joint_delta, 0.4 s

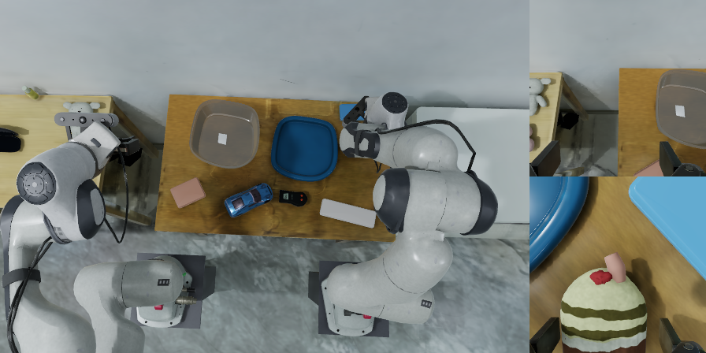R joints -10 21 4 -138 -5 158 -52, 488 -351 20, 0 0 -100, 76 -65 0, 88. L joints 5 -64 7 -161 1 126 8, 352 362 406, 50 -2 -87, 0 -100 2, 88. Camera 69 -19 1358, 21 0 -98, 4 -100 0

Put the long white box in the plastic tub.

R500493501494501497500501
